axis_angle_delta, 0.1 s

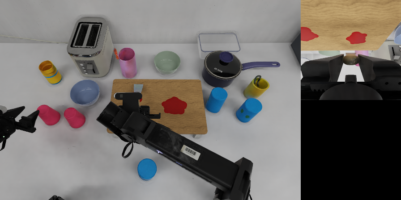R 333 50 185, 71 0 -70, 1 100 1, 28. L 318 422 197, 84 -23 -49, 26 97 -1, 55. Camera 43 -12 789, 47 1 -88, 1 -100 -1

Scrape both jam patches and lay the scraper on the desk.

right position: -0.1 -0.1 -0.2; rotation: -0.94 0.32 0.15 1.0; gripper: 0.0
left position: 0.0 0.0 0.0; rotation: 0.91 0.28 0.29 0.1; gripper: 5.6
